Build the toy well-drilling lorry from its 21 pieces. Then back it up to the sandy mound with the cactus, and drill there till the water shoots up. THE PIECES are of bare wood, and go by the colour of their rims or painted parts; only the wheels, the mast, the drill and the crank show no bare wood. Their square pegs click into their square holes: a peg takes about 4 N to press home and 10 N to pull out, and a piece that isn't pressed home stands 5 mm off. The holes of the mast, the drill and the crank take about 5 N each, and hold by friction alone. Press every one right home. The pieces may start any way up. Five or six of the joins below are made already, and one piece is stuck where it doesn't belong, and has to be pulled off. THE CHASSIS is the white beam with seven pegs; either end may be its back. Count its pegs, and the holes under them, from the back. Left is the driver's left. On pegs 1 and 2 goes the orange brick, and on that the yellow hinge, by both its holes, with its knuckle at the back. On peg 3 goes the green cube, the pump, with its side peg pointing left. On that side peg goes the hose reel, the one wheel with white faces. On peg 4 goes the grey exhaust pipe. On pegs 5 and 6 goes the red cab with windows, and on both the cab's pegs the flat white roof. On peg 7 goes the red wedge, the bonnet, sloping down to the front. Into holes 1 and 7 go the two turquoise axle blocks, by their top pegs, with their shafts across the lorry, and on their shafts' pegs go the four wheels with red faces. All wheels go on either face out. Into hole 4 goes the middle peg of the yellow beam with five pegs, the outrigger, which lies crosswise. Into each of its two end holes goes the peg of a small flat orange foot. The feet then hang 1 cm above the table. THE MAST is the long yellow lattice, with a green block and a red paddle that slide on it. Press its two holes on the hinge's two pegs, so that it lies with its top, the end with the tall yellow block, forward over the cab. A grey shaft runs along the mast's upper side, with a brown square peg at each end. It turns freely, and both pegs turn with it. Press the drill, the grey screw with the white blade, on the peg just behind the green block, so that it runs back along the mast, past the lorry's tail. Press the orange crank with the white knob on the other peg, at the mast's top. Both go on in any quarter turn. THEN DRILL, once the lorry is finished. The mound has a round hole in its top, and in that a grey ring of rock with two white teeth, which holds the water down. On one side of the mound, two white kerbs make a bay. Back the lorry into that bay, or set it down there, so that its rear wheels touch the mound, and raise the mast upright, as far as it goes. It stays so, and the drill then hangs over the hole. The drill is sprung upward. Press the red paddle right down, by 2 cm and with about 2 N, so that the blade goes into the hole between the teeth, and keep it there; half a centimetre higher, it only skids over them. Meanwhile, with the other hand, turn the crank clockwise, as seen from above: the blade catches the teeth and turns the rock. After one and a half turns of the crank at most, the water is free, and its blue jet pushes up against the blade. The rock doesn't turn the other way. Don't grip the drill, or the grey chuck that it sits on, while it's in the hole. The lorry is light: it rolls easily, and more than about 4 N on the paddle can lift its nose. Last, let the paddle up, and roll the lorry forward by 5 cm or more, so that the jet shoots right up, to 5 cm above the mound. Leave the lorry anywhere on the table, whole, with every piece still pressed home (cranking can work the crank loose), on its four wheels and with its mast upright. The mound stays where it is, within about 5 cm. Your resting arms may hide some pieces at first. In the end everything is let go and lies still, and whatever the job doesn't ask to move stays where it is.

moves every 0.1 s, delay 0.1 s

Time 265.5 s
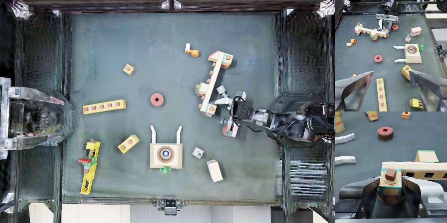C588 R532666259417550524470498404031 L436601250578562497504499600060

R502500499500499499512
hold
R502501499
R502501500
R502501500
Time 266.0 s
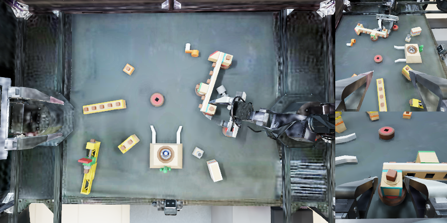C588 R532666258417550524471497404043 L436601250578562497504499600060

hold
R502501500
R504495499
R507488499500501500500
R511478497498502501518
R515473493496502501518
R501466487483505505510
R486463482471508508500
